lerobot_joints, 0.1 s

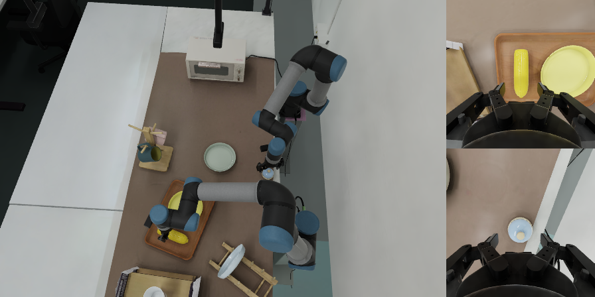R joints -121 -79 106 -117 -90 133, 156 105 67, 0 0 -100, -96 -29 0, 85. L joints -187 -66 92 -116 -90 11, 635 487 138, -1 1 -100, -30 -95 -1, 66. Camera 365 797 1663, 3 -45 -89, -100 -7 1
{"right_j1.pos": -120.7, "right_j2.pos": -78.9, "right_j3.pos": 105.6, "right_j4.pos": -116.6, "right_j5.pos": -90.0, "right_j6.pos": 132.7, "right_grip.pos": 100, "left_j1.pos": -186.5, "left_j2.pos": -65.8, "left_j3.pos": 92.1, "left_j4.pos": -116.0, "left_j5.pos": -89.6, "left_j6.pos": 11.0, "left_grip.pos": 78}

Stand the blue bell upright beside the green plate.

{"right_j1.pos": -120.7, "right_j2.pos": -78.9, "right_j3.pos": 105.6, "right_j4.pos": -116.6, "right_j5.pos": -90.0, "right_j6.pos": 132.7, "right_grip.pos": 99, "left_j1.pos": -186.5, "left_j2.pos": -66.0, "left_j3.pos": 91.9, "left_j4.pos": -115.8, "left_j5.pos": -89.6, "left_j6.pos": 11.0, "left_grip.pos": 78}
